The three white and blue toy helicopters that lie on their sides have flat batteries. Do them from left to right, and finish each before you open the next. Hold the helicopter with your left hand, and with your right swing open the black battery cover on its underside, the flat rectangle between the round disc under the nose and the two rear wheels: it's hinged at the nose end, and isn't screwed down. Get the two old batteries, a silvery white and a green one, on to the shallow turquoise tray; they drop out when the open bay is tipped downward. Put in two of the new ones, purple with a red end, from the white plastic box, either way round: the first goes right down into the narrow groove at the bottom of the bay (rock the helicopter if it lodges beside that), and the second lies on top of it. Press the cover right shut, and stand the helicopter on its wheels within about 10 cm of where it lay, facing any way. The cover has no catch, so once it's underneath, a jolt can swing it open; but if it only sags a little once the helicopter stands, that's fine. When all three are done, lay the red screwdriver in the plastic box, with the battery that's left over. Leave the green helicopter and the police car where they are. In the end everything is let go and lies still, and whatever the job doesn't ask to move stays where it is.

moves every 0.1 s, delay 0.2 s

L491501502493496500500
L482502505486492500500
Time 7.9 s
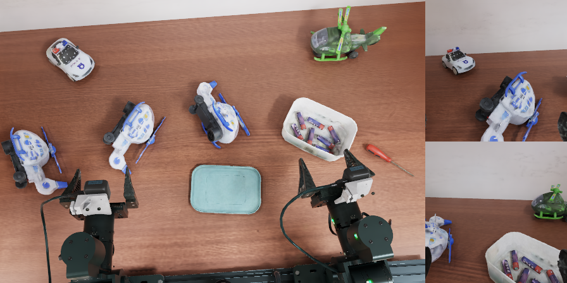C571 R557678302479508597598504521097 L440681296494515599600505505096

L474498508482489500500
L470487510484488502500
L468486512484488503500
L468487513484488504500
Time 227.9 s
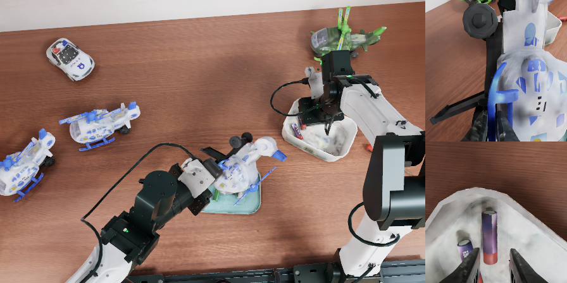C571 R561716339488598517598509515022 L500685299567543561564510424006

R500499502 L502502506522510511495
L502501505522510511495
R500499502 L502502505522510512495
L503502504522510512495
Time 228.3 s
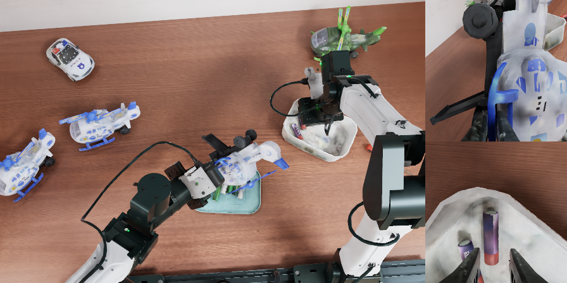C571 R561716339488598517598509515022 L501683302570531564553538424006

L503502504522510512495
L503502504521510511495
R500498501 L503502503521510511495
L504502502522510511495
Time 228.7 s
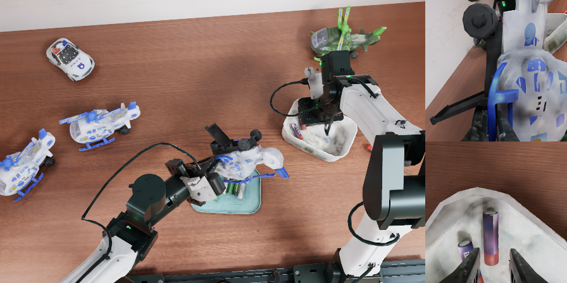C571 R561716339488598517598509515022 L501682304574522564543559431006

R500498501 L504503501522510511495
R501498501 L504504501522510511495
R501499501 L504504501521510511495
R500499501 L504503501521510511495
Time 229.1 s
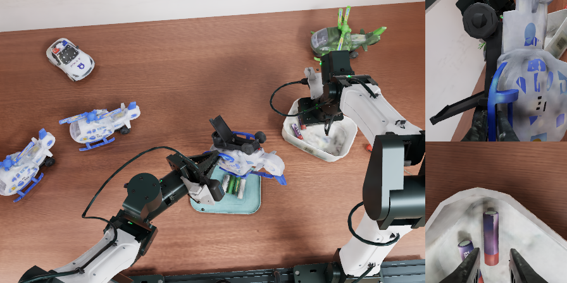C571 R561716339488598517598509515022 L502680305579511561529580447006

R501499501 L504502500522510511495
R501499501 L505500501523510510495
L505500502523509509495
L505499503523509509495
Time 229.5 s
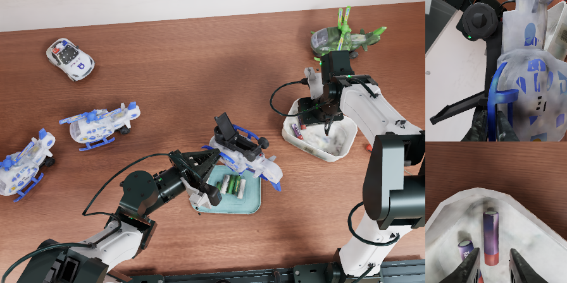C571 R561716339488598517598509515022 L502679305584505555516593466006

L506498504523509509495
L506495505525509508495
L506494506526509508495
L505497506518506506495
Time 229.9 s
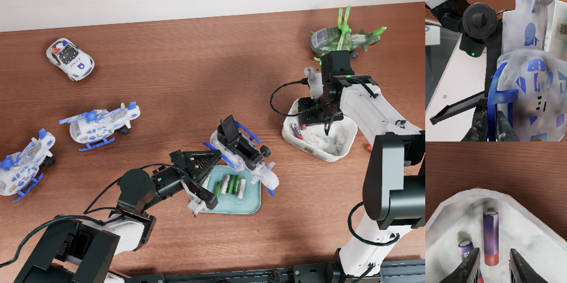C571 R561716339488598517598509515022 L503679305588500547506599489006

L504498505510503503495
L503497505505501501495
L502497507
L501498508
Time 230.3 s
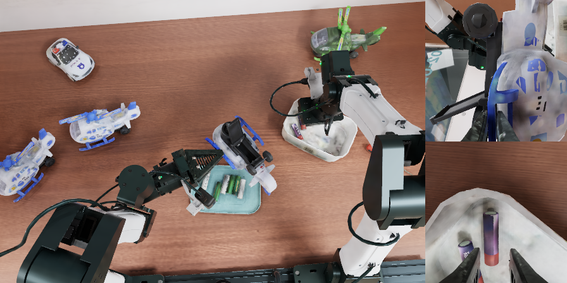C571 R561716339488598517598509515022 L504679304591498542502600500006

L501498508
L501499507
L500500505
L500500504
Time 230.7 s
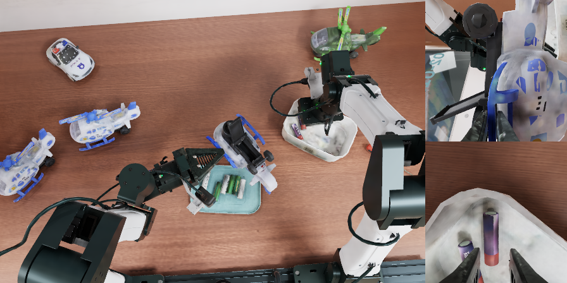C571 R561716339488598517598509515022 L505678306591498542502600501006

L500500502
hold
hold
hold
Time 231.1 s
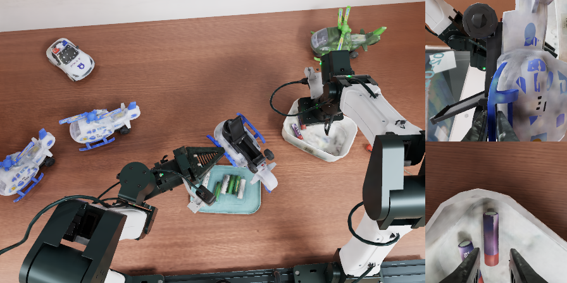C571 R561716339488598517598509515022 L505678306591498542502600501006

hold
hold
hold
hold
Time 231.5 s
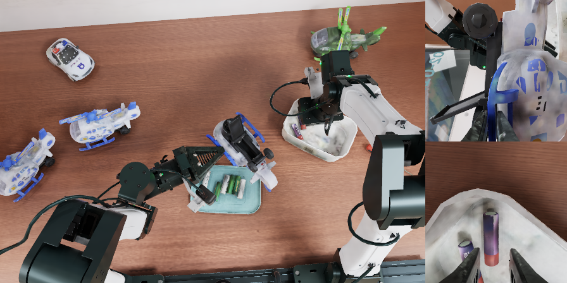C571 R561716339488598517598509515022 L504678306590498543502600501006

hold
R497506502500499500500
R495512504500498500500
R494517503
R493521499497498500500
R494521497497498500500
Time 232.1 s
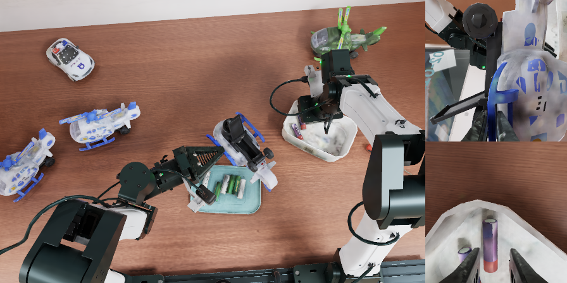C571 R561716341488597520598509516022 L504678306590498543502600501006

R496519497497498500500
R497515494497499500495
R497513492496499500495
R497511492496499500500
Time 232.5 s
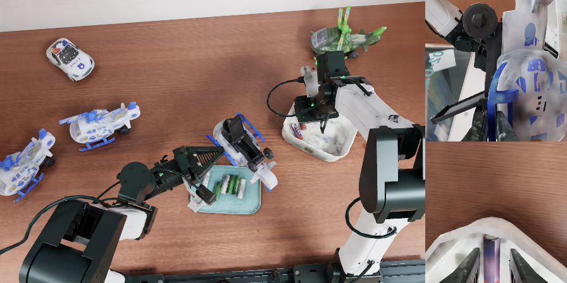C571 R560720343488597520598509517019 L504678306590498543502600500006

R498511492496499500500
R498511492496499500500
R498511492496499500500
R498509492497499500500
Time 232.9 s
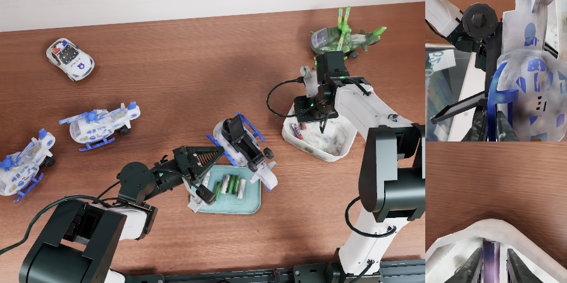C571 R560720343488597520598509517017 L504678306590498543502600500006

R499507493
R499505494498499500495
R500504495498500500495
R500503496499500500493
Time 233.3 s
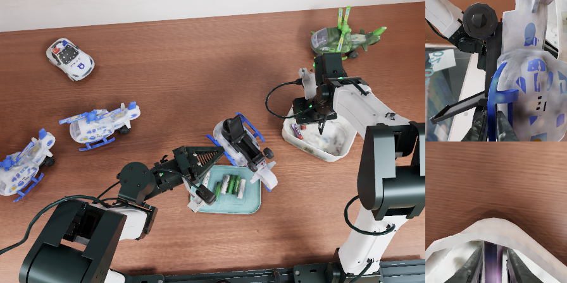C571 R559721342488598518598509517015 L504678306590498543502600500006

R500503496499500500494
R500503496499500500494
R500503496499500500495
R500503496499500500506
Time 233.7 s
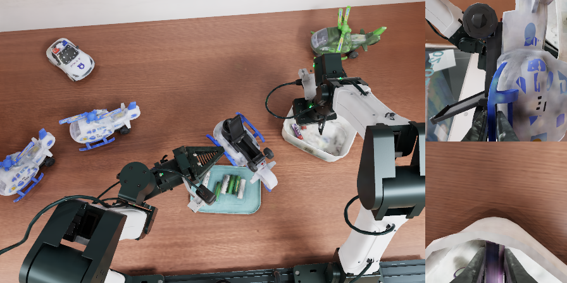C571 R559722342488598518598509517013 L504678306590498543502600501006

R502489497501500500500
R505475498503500500500
R507462495
R509450496505500500500
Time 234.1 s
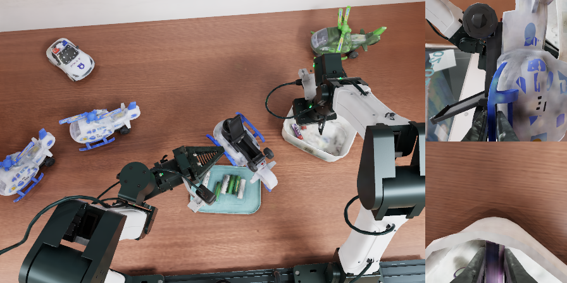C571 R559721341488598517598509518013 L504678306590498543502600501006

R503439497507498500500
R498435496508496501500
R487431493510493501500
R477427492512490502500
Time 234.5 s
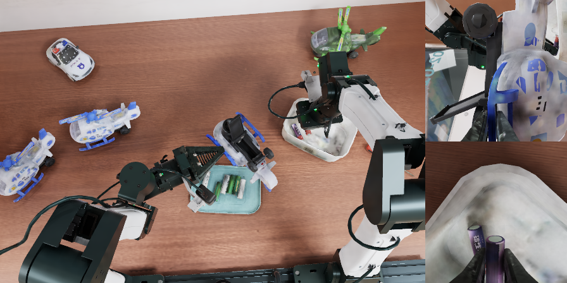C571 R560711333488599511598510520013 L504678306590498543502600501006

R468425488513488502500
R465425487513487503500
R465426486513487503500
R465427486514487503500
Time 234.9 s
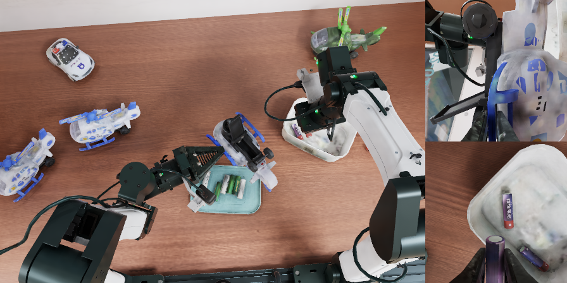C571 R552693326486598514594509532013 L504678306590498543502600501006

R463430484514487504500
R462433480514486504500
R462444481513488504500
R463455483511489504500
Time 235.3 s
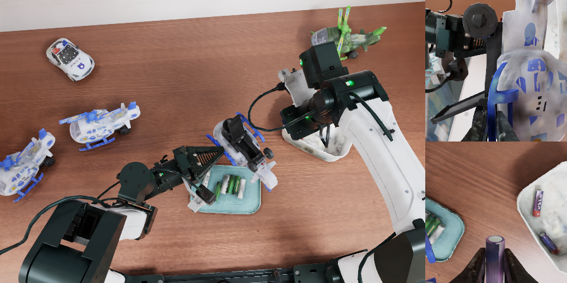C571 R540677318482597517588508548013 L504678306590498543502600501006

R467463484510492504500
R480471491508497503500
R482475494508499504500
R482479496508499504500
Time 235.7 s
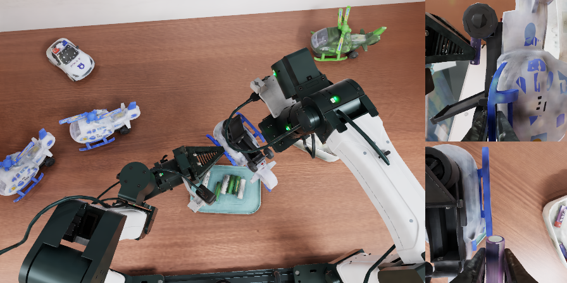C571 R527670311477595519579507561013 L504678306590498543502600501006

R480481495508499504500
R483482497508500504500
R490483498507501503500
R495488500506502503500
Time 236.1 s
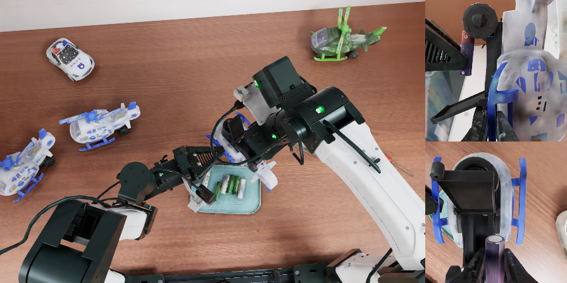C571 R520669309474595519576507565013 L504678306590498543502600501006

R498491501506503502500
R499494500505503502500
R499494499505502502500
R499493499505502502500
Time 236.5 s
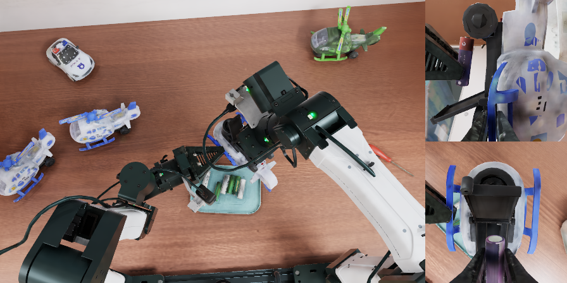C571 R517671308473594520575507566013 L504678306590498543502600501006

R499493499505502502500
R499492500505503502500
R501490501505503502500
R502488501505503502500
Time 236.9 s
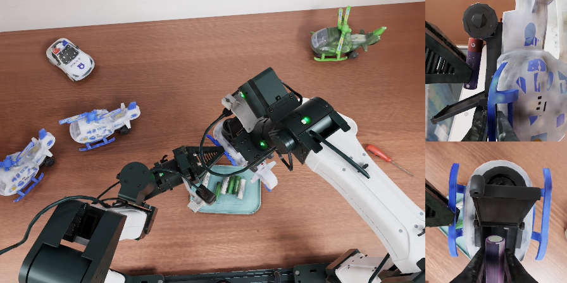C571 R516673307473594521574507567013 L504678306590498543502600501006

R503487502505503502500
R503486502505503502500
R503486502505503502500
R503486502505503503500
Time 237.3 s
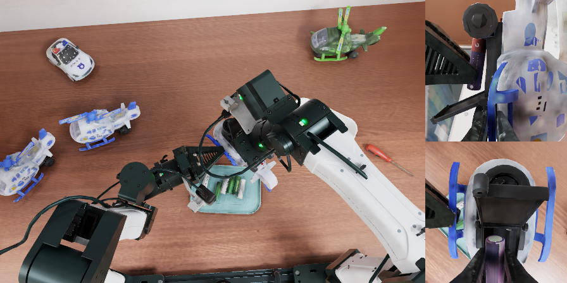C571 R516673307473594521574506566013 L504678306590498543502600501006

R502488502504502502500
R502494501
R501499501
hold
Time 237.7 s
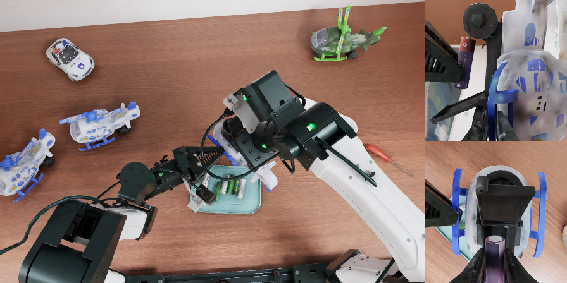C571 R517670308472593525575505565013 L504678306590498543502600501006

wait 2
R499504502498500501500
R498509504
R498512504497501501500
R499515503496500500500
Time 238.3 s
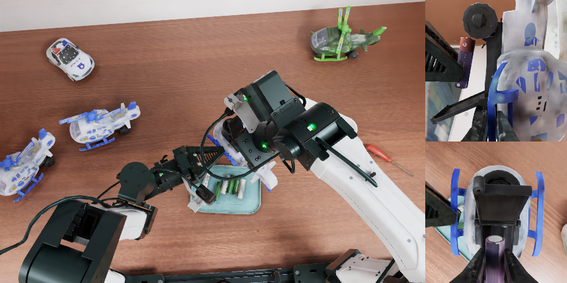C571 R516670308472592526576505565013 L504678306590498543502600501006

R500517501496500500500
R500516500496500500500
R501515499496500500500
R502511499496500500500
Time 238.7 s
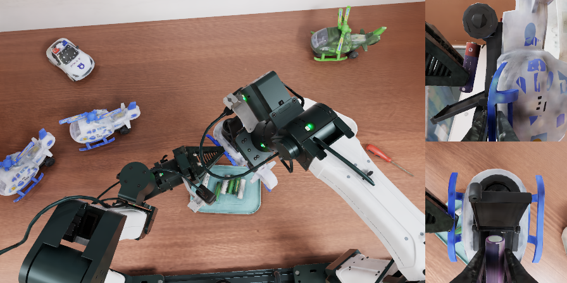C571 R516672308472592526576505565013 L504678306590498543502600501006

R503509498497500500500
R503508498497500501500
R504506497
R503504497
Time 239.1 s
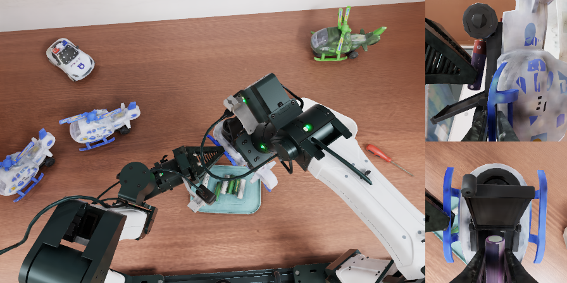C571 R517674308473593525576505565013 L504678306590498543502600501006

R502503497
R502502497
R502502498
R502502498
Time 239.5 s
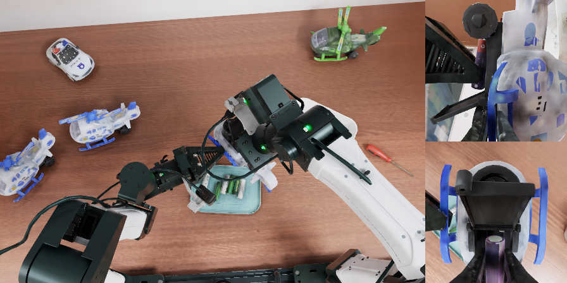C571 R517674308472593525576506564013 L504678306591498542502600501006

R502502498
R502502498
R501502498
R501502499
R501502499
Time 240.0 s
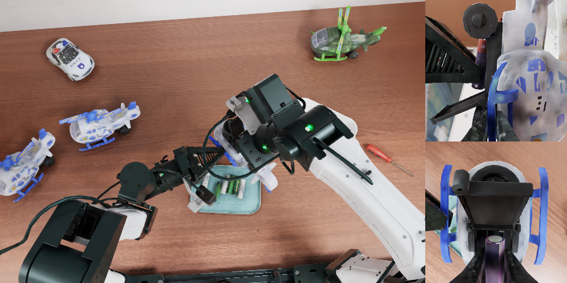C571 R517674308471593524576508564013 L505678306591498542502600500006

hold
hold
L499500502
hold
